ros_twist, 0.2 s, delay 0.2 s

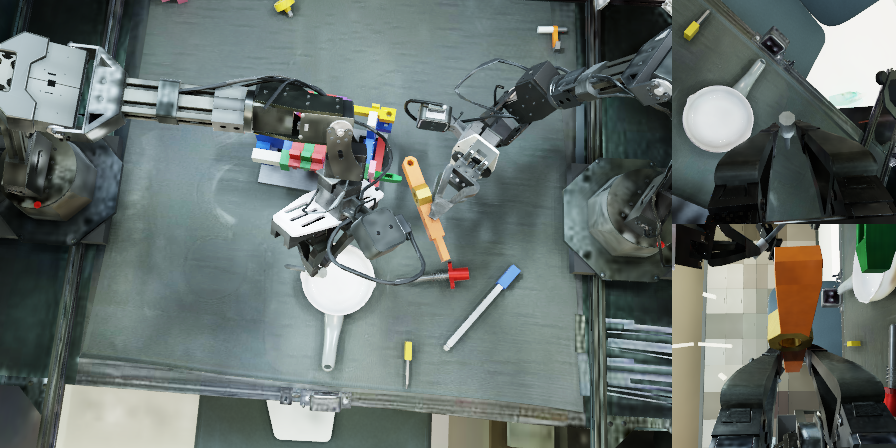R -40 -138 152, -80 60 -2, 4 3 -100, 18. L -137 21 207, -64 8 -77, -51 70 50, 14. Camera -272 -11 1031, 23 1 -97, 7 -100 0

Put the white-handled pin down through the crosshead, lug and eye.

right_twist: {linear: {x: 0.095, y: 0.037, z: -0.102}, angular: {x: -0.06, y: 0.02, z: -0.46}}
right_gripper: {position: 0.000}
left_twist: {linear: {x: 0.246, y: -0.099, z: 0.071}, angular: {x: -0.65, y: 0.20, z: 0.18}}
left_gripper: {position: 0.000}
